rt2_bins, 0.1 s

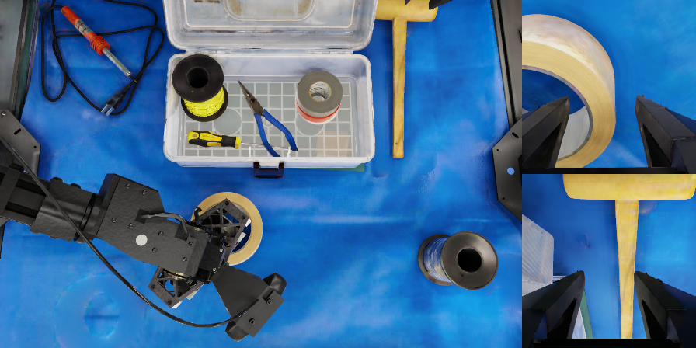R 253 -232 121, 0 17 -99, -8 -98 -17, 34. L -126 91 42, 0 1 -100, -76 65 1, 41. Camera -140 11 678, 21 0 -98, 1 -100 0

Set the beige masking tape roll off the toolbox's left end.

0 128 128 128 128 128 128 119 128 128 128 127 129 128 255
